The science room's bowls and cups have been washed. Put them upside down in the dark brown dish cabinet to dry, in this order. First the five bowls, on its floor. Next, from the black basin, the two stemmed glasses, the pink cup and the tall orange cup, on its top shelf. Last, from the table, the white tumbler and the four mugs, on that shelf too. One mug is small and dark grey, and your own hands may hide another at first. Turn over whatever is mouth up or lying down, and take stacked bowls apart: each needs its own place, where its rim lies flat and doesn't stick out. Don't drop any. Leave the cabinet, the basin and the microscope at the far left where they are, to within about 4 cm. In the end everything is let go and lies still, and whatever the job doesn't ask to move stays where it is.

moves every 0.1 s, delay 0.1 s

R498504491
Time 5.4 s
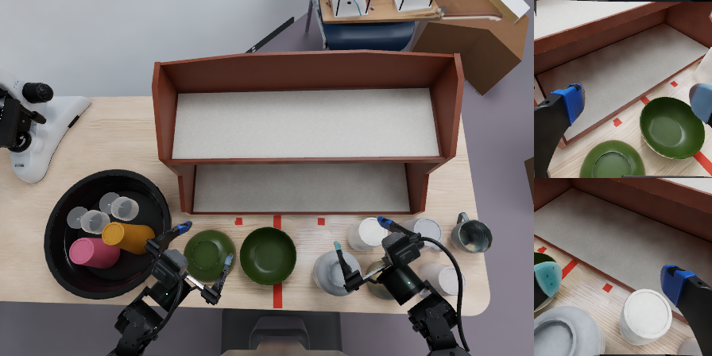C573 R532665273457543580587497548093e562633182 L462657271553534577582500443092e426628182

R496509481499500501500
R494515470496500501485
R494517464495501501485
R495515469495501501491
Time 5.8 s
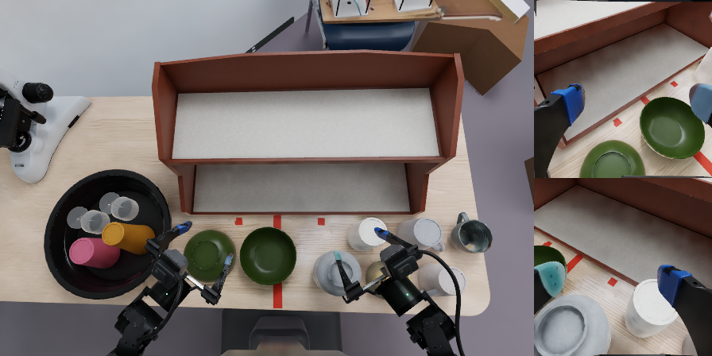C573 R531668265456542579587497549079e561630178 L462657271553534577582500443092e426628182

R496512472495501500500
R498509475496501500500
R497507476496501500500
R498506480497501500500
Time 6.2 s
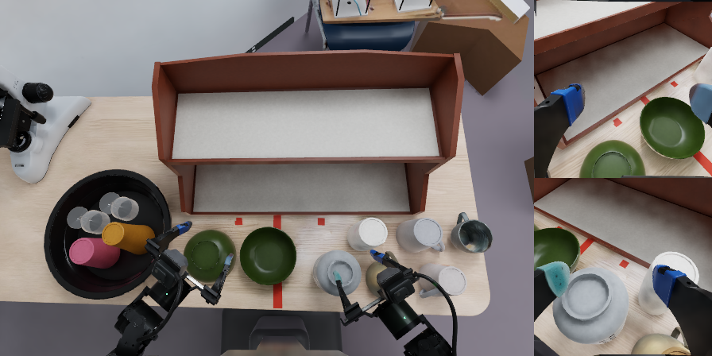C573 R530671256457546578587498549078e559625173 L462657271553534577582500443092e426628182

R498504484
R498503487
R499502488498501500500
R499502489
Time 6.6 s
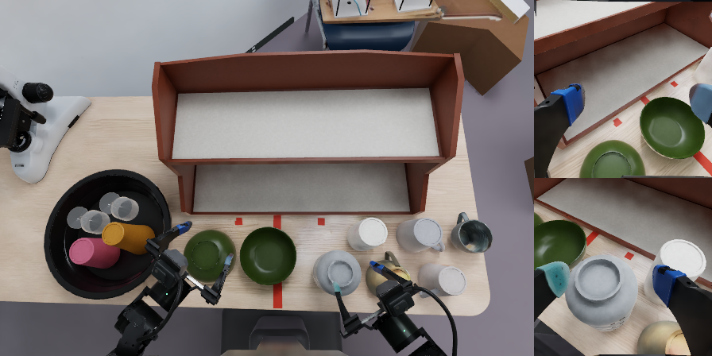C573 R529672251457547577587499549078e558621171 L462657271553534577582500443092e426628182

R500501489498501499500
R500500490
R500500491498501500500
R500500494
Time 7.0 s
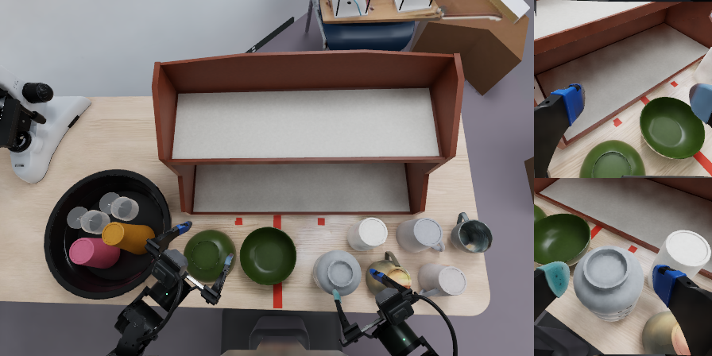C573 R529672248458549576587500549078e558619170 L462657271553534577582500443092e426628182

R500500497
hold
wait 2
R496507504
R490515509
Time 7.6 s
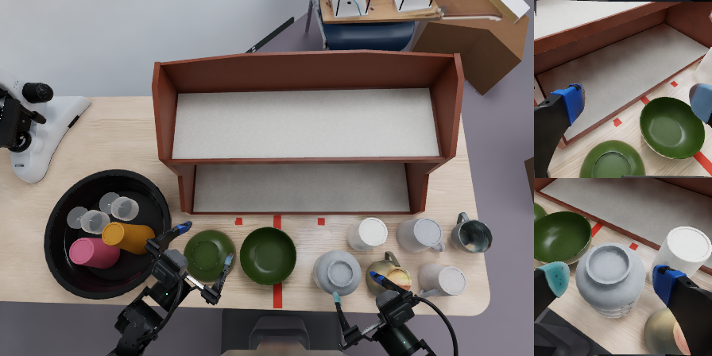C573 R529673248458550576588500548078e557620170 L462657271553534577582500443092e426628182

R489518513
R491517516
R494513515
R495510512
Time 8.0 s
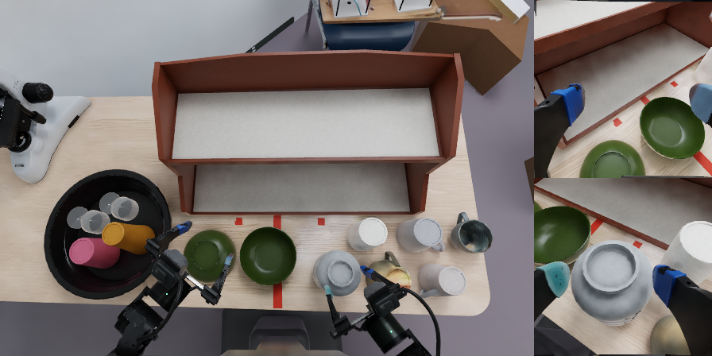C573 R526680252459550576588500548078e556626172 L462657271553534577582500443092e426628182

R497505508501500500460
R498502504501500500460
R499501502501500500460
R500502501500500499460
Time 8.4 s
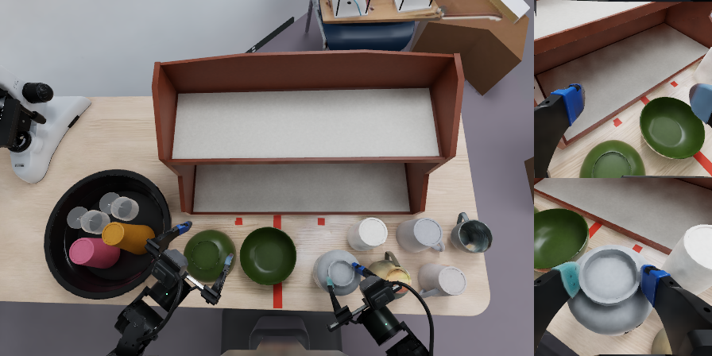C573 R525681253458549577588500548056e555629174 L462657271553534577582500443092e426628182

R500502501499500499460
R500502501499500499460
R500494500
R501486500
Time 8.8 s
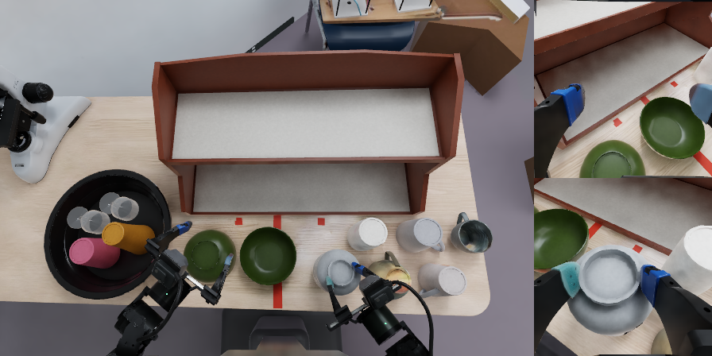C573 R525681254458550576588499548056e555628173 L462657271553534577582500443092e426628182

R500480499
R499478499
R499485499
R499492499
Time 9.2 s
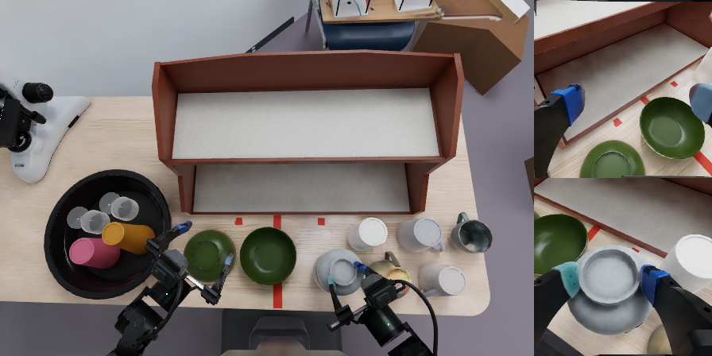C573 R525675254460551577588499547056e555626172 L462657271553534577582500443092e426628182

R498496499
R498496499
R498495499
R498495500
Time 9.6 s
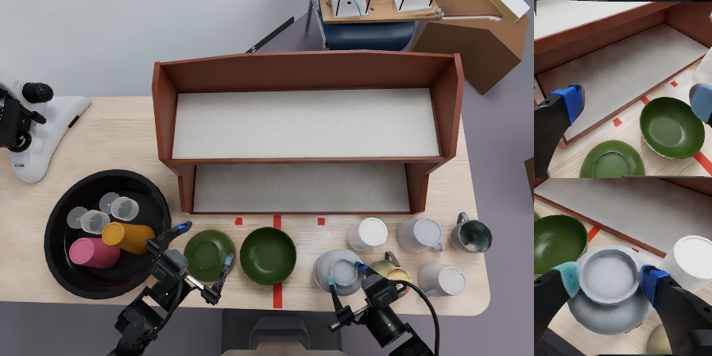C573 R525675254460551576588499547056e556625172 L462657271553534577582500443092e426628182

R499496500
hold
hold
hold
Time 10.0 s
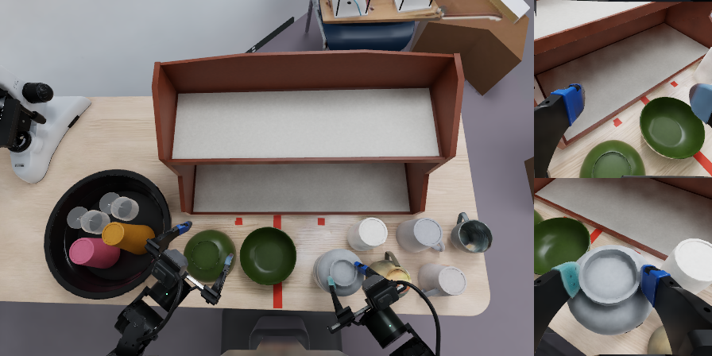C573 R525674254459550576588499548056e556625171 L462657271553534577582500443092e426628182

hold
R497491504501500501490
R495482507502501501490
R487481517504501501490
R481486525505501502490
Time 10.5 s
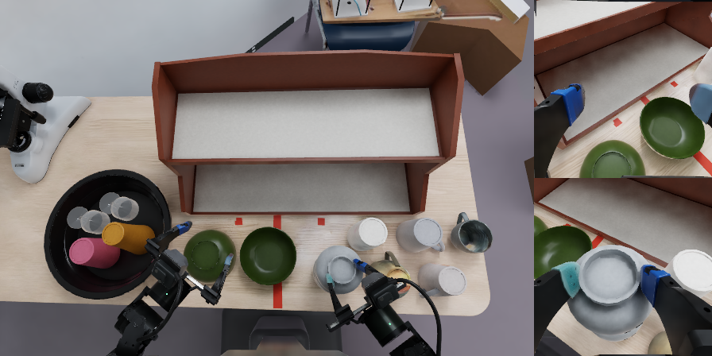C573 R523670256459549577588499548056e555626172 L462657271553534577582500443092e426628182

R486490521505501502490
R486494524505502502490
R481501528504502502490
R479500530505502503490
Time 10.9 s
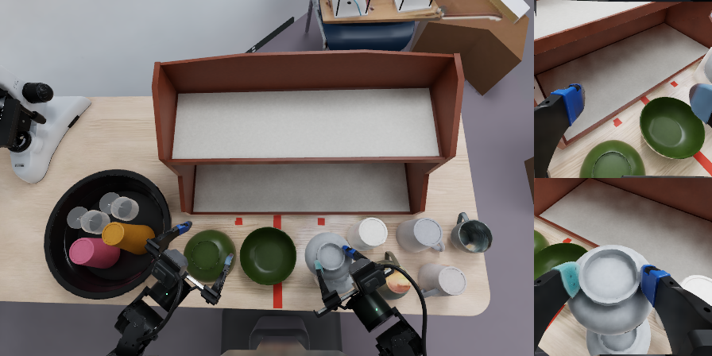C573 R516669264458545578588499548056e552633176 L462657271553534577582500443092e426628182

R479501532504502503490
R478505533503502503490
R479505532503501502490
R479506532503501502490
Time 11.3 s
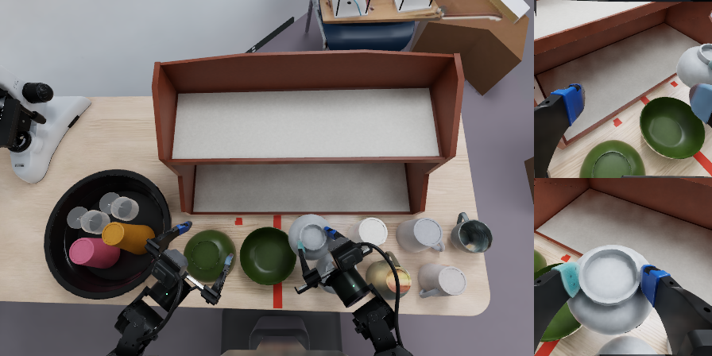C573 R508672274458543580588500547056e547643184 L462657271553534577582500443092e426628182

R478507533502501502490
R479507530
R479508530
R478511531500501500490
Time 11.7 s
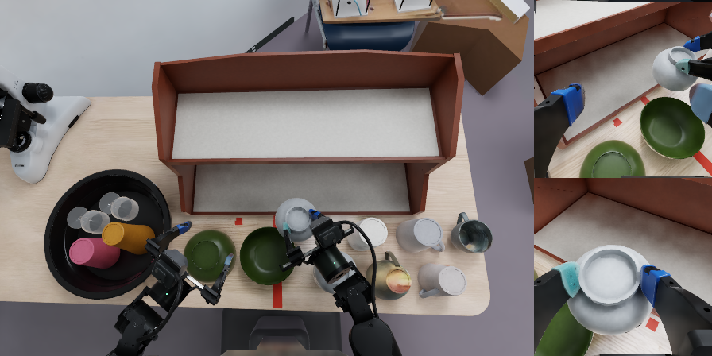C573 R501676284458542581589500546056e542650195 L462657271553534577582500443092e426628182

R479511528e495512534
R479512527499499500490e498509535
R480518526499497498490
R485519525499499497490
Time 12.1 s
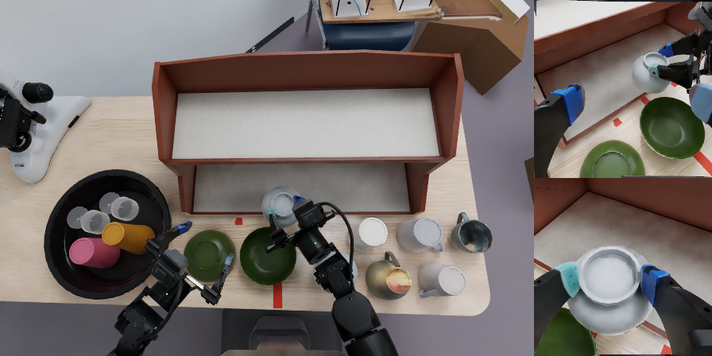C573 R495685293458546579588501547056e538654206 L462657271553534577582500443092e426628182

R483516522498499499490
R484513519498499499490
R486512516e499501526
R488508513500499499490e502500523
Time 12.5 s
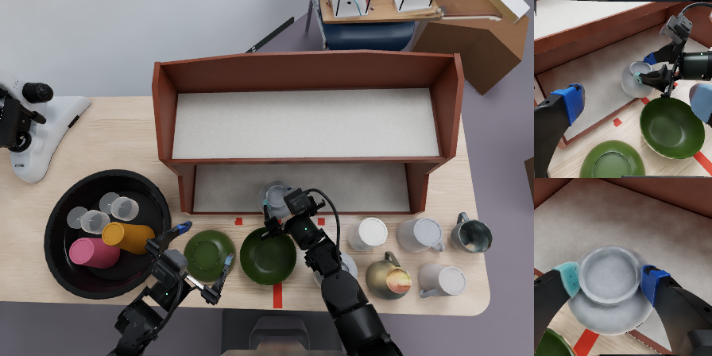C573 R490692299459549577589502546056e536655215 L462657271553534577582500443092e426628182

R493506512
R501505513
R500504512
R498503510
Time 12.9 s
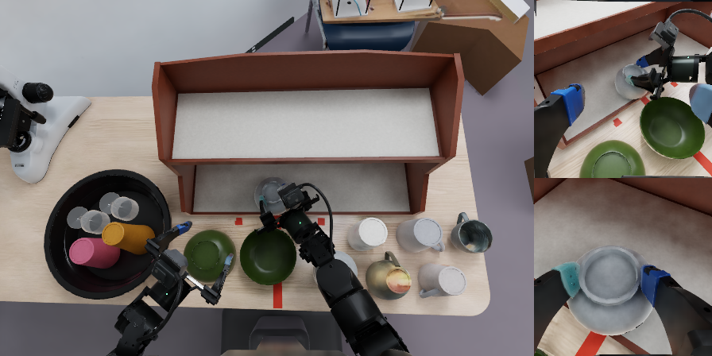C573 R489696302459551576588499548056e536655220 L462657271553534577582500443092e426628182

R496500508e503498512
R495501506e504498512
R497503505
R502506506
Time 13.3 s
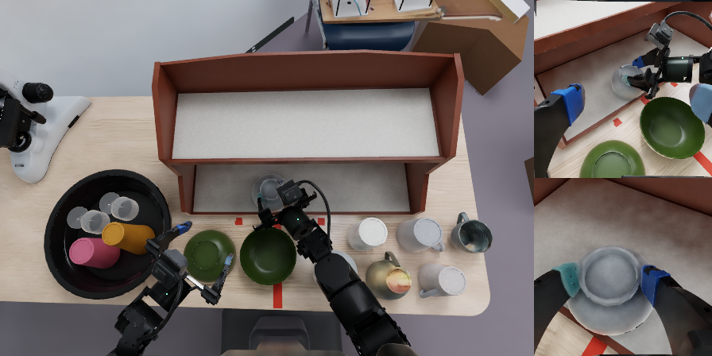C573 R488696304458549576588501548056e536654224 L462657271553534577582500443092e426628182

R501505504
R500504501498500499533
R500504500498500498533
R499504500499500498528
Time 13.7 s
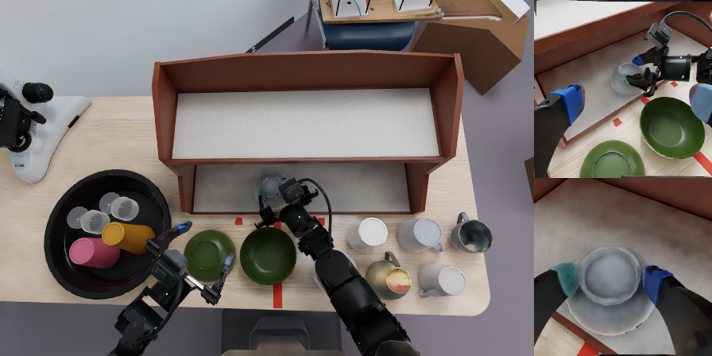C573 R489697306458549577588500548079e536654225 L462657271553534577582500443092e426628182

R498502500500500499508
R499502500
R498500500
R498500500
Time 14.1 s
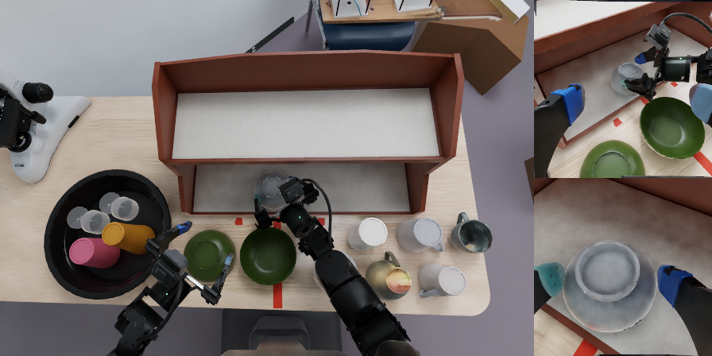C573 R489697305459550576588500548087e536654225 L462657271553534577582500443092e426628182

hold
hold
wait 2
R500494499
R501489498
